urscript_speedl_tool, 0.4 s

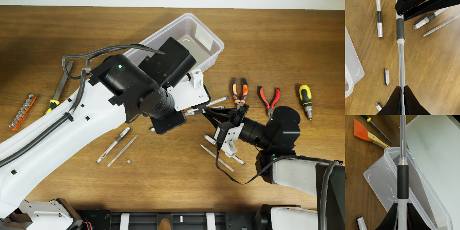R 103 604 237, -86 15 49, 21 -77 60, 10. L 11 545 208, 31 94 14, 38 2 -93, 3. Camera 747, 1 93 36, 100 -1 0

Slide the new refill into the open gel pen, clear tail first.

speedl(in_tool([0.002, 0.001, 0.002, 0.00, 0.00, 0.00]), a=5) # right
rq_move(255) # right
speedl(in_tool([0.017, -0.001, 0.019, 0.00, 0.00, 0.00]), a=5) # left
rq_move(255) # left
